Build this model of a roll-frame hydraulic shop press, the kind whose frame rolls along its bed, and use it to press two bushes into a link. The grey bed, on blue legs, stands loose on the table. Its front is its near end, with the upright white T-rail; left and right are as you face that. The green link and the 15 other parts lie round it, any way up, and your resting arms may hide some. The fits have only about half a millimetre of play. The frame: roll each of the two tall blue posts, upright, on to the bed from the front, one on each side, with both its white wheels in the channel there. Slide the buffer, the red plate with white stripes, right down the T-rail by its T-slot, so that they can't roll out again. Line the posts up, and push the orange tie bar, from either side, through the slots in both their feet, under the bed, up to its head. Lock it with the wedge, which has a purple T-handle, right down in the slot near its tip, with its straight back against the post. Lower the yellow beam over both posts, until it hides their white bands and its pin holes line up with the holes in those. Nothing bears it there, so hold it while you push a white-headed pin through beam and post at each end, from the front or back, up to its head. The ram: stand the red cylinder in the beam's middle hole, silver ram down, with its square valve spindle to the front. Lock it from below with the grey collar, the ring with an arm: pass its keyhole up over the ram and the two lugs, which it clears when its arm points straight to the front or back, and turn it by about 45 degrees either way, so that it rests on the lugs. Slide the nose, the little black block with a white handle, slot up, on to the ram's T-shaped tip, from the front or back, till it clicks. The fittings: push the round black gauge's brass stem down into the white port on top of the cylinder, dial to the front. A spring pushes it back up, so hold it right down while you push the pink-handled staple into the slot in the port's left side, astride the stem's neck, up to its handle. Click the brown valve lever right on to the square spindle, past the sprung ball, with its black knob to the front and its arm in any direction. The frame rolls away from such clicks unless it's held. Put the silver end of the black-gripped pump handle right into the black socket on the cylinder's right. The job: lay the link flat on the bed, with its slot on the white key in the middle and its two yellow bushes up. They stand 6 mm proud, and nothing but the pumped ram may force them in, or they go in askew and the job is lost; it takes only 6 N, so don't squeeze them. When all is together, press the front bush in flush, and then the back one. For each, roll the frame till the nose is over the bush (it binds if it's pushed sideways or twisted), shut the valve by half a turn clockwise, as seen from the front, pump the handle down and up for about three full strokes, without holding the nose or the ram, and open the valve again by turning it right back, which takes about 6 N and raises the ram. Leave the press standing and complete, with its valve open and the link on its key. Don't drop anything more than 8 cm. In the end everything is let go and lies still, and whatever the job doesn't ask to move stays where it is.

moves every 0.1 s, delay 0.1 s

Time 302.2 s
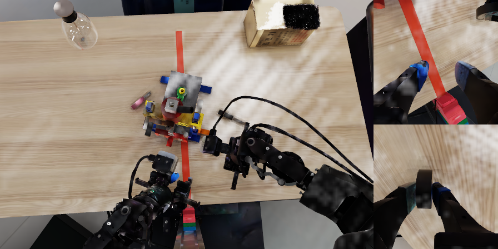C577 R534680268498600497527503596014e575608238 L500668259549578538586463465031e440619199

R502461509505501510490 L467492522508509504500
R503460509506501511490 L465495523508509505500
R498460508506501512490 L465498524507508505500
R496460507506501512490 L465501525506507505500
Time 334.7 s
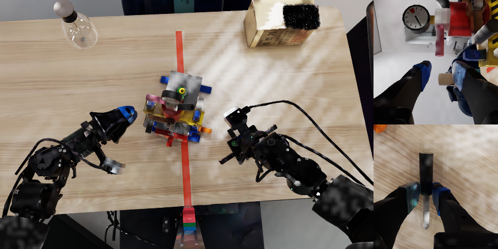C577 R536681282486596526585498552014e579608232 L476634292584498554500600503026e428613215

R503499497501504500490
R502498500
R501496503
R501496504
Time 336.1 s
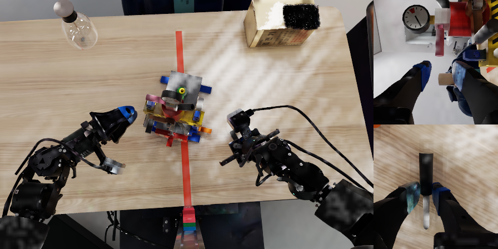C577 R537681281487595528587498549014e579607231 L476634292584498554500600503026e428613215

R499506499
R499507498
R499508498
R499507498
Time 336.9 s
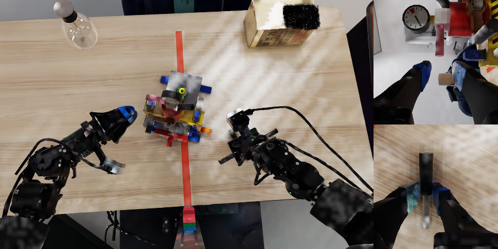C577 R537684282487595529588498547014e578609231 L476634292584498554500600503026e428613215

R498509497
R498508497
R498505496
R500500500500500500490
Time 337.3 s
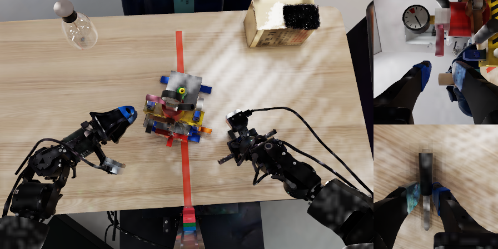C577 R537685282487595529588498547014e577610231 L476634292584498554500600503026e428613215

hold
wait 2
R499501499500500500518
R499501499500500500518
R500501499500500500514
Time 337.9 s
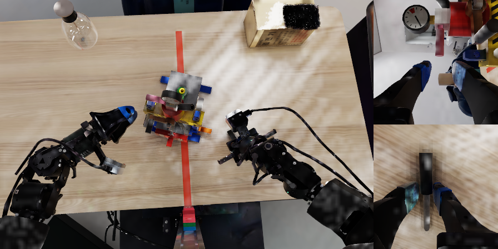C577 R537685282487595529588498547022e577610231 L476634292584498554500600503026e428613215

hold
hold
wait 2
R502488496
R503477492
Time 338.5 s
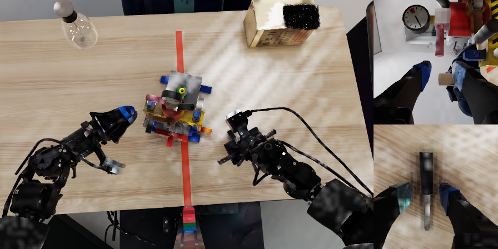C577 R537685282487595530588498547030e578609231 L476634292584498554500600503026e428613215

R504470490
R505469490
R504481495
R502493498
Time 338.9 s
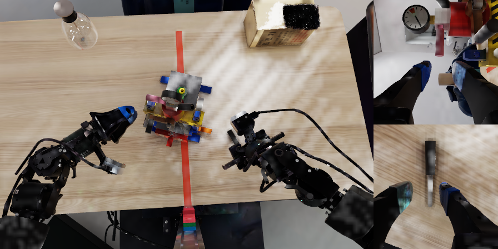C577 R538675279487595530588497548030e583605229 L476634292584498554500600503026e428613215

hold
hold
hold
hold
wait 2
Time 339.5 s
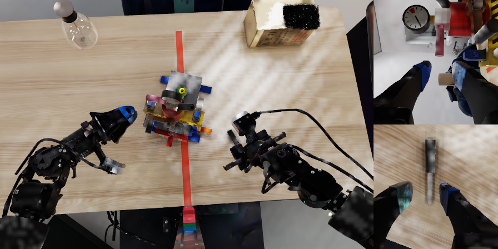C577 R539674278487595530588497548030e583604229 L476634292584498554500600503026e428613215

R499500503495501498500
R498500505490502496500
R494498510493502497500
R494497510494502497500
R495499507491502496500
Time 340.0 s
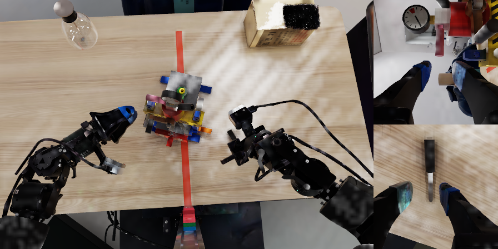C577 R538674279492598519589498545030e580605233 L476634292584498554500600503026e428613215

R495499508493501497500
R496498508
R498499503
hold
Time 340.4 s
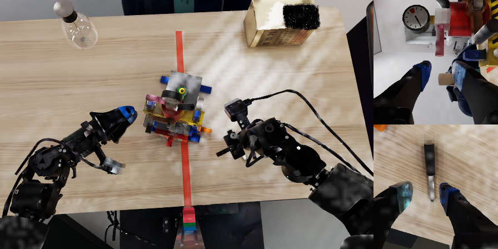C577 R537674281496599512590498544030e577607237 L476634292584498554500600503026e428613215

hold
R499511501499498500500
R499519502498496501500
R500518502499497501500
R500515502499498501500
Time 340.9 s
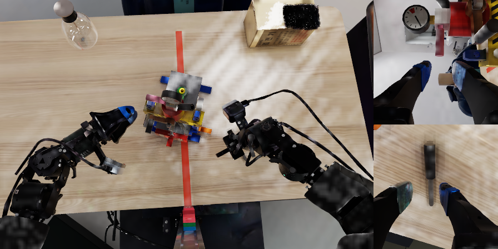C577 R537679281496599510588499547030e575608238 L476634292584498554500600503026e428613215

R499513501
R499512501
R499508501
R499507500
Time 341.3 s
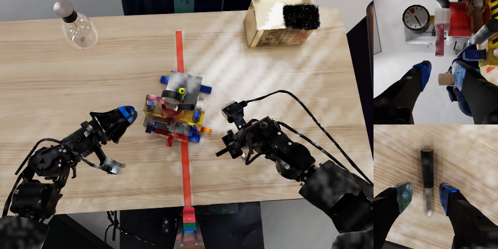C577 R537683282495599509588500547030e573609238 L476634292584498554500600503026e428613215

R499508500
R499509500
R499509500
R499507500
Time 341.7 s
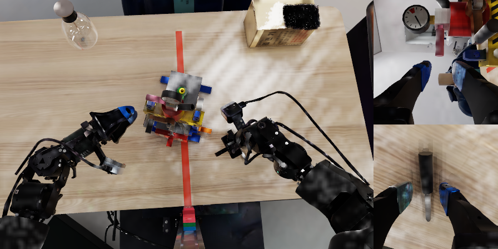C577 R537685282495599509588501547030e572610239 L476634292584498554500600503026e428613215

R499504499
R499502499
R499502499500499500471
R499502499500499500471
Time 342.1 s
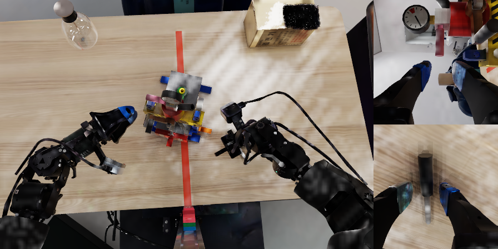C577 R537686282495599509588500547024e572611239 L476634292584498554500600503026e428613215

R499501498500499501484
R499500498500499501488
R499500498500499501488
R499501498500500500488
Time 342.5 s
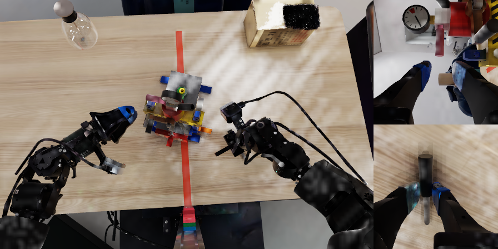C577 R537686282495599509588500548014e572611239 L476634292584498554500600503026e428613215

R500502498
R500502498
R500501498
R500501498
R500501498
R500501498
hold
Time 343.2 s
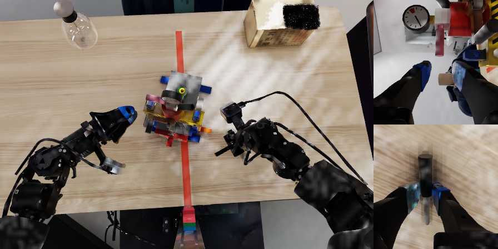C577 R537686282495599510588500548014e572610238 L476634292584498554500600503026e428613215

hold
R499486499501501502490
R498472500504502504490
R497467504510504508490
R497469507514506510490
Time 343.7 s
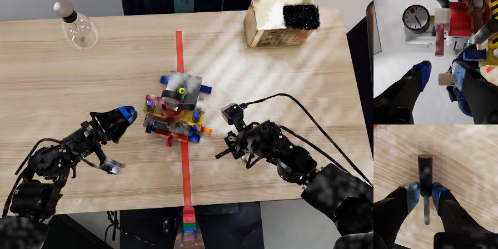C577 R536679282489598515589503546014e576608235 L476634292584498554500600503026e428613215

R498474504515507511490
R497475503515507512490
R497475503514507511490
R498475503514507511490
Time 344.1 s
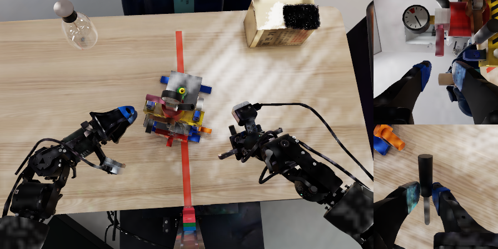C577 R534670283476592533592510539014e583605228 L476634292584498554500600503026e428613215

R497475503515507511490
R498477502514507511490
R496478501514507511490
R497477502514507511490
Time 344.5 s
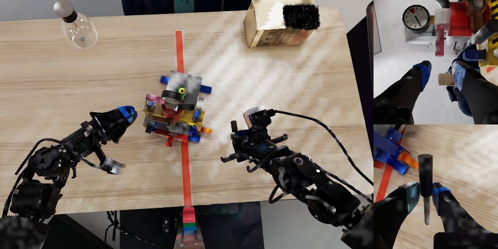C577 R532661284466578552593519532014e587601220 L476634292584498554500600503026e428613215

R496478502514507512490
R497478502514507511490e500499482
R496479501514506511490
R495479502514506512490
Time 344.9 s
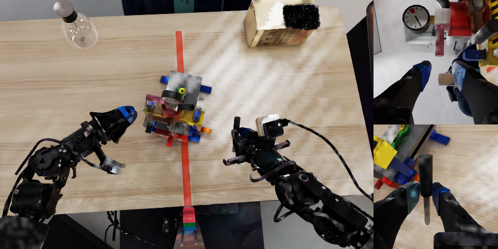C577 R531652285461560570592528527014e588600214 L476634292584498554500600503026e428613215

R494480502514507512490
R495479503514507512490
R494479502514507513490
R495479503515507512490
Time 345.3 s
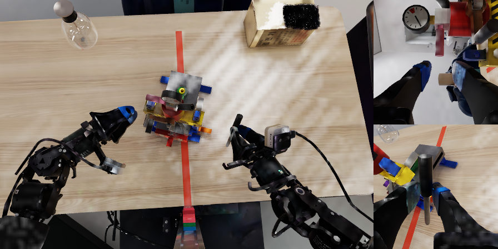C577 R529644286459538583588539525014e586602209 L476634292584498554500600503026e428613215

R495480503515507512490
R497481504514507512490
R497482504514507512490
R497482504515507512490
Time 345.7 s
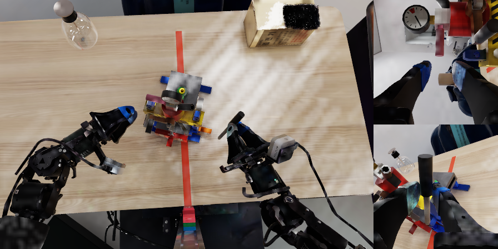C577 R526636286463514592583550526014e582606205 L476634292584498554500600503026e428613215

R496483503515507512490
R496483503514508512490
R495483504514507512490
R495482504515507512490
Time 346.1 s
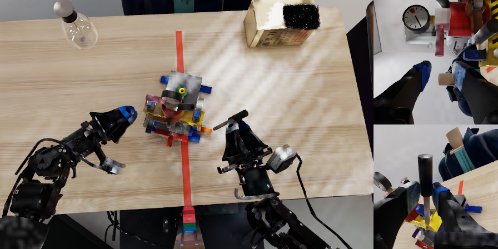C577 R526629287473490596576558528014e575612202 L476634292584498554500600503026e428613215

R495482505515507512490e473518501
R495483504515507512490
R496483504515508512490
R497483505516508512490
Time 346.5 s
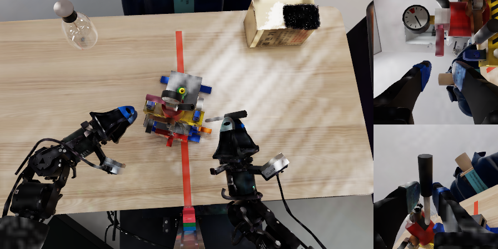C577 R524622287488466593568566533014e564619203 L476634292584498554500600503026e428613215

R494488506512505509490
R492494506508503506490
R494496505506502504490
R494498504503501502490
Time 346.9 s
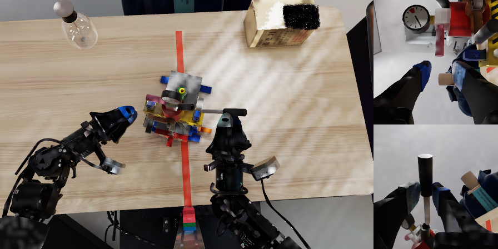C577 R522620288497455589563569537014e557623205 L476634292584498554500600503026e428613215

R494500504
R493500504
R496499504
R498497503
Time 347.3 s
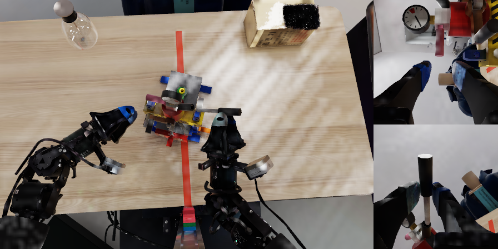C577 R520621289498455589562569537014e555623206 L476634292584498554500600503026e428613215

R500496502
R499496502
R499496502
R499496502
R500497501
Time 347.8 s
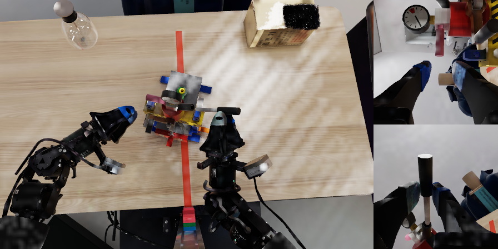C577 R520621289498454589562569537014e554624207 L476634292584498554500600503026e428613215

hold
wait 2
R500500500502499500490
R500500501502498501490
R498502502
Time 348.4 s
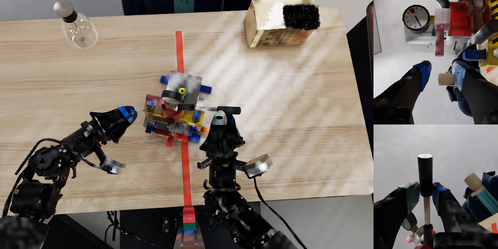C577 R520620289497452588562568539014e554624207 L476634292584498554500600503026e428613215

R495503502
R496503501
R496502501
R496502501
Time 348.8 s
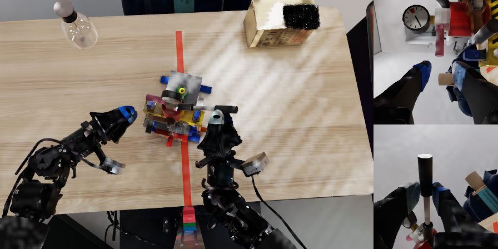C577 R519621290497452588561568539014e553624208 L476634292584498554500600503026e428613215

R496503501
R496503501
R495504501
R494504501
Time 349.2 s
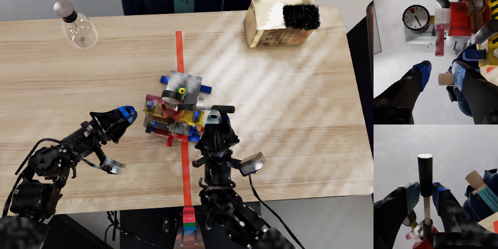C577 R517622290497452588562568539014e552625209 L476634292584498554500600503026e428613215

R493505502
R495503501
R495503501
R495504501
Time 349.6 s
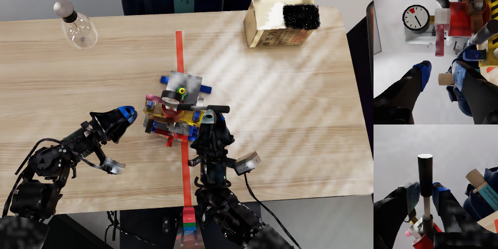C577 R515624291497452588562568539014e550625210 L476634292584498554500600503026e428613215

R493505502
R495503501
R496503501
R496503501
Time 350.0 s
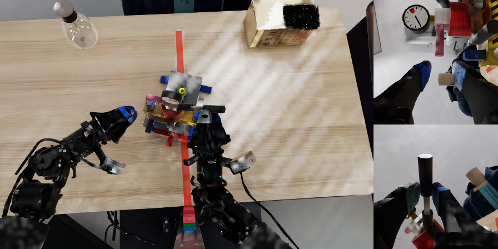C577 R513625291497452588561568539014e548625211 L476634292584498554500600503026e428613215

R496503501
R497502500
R499502500
R499502500
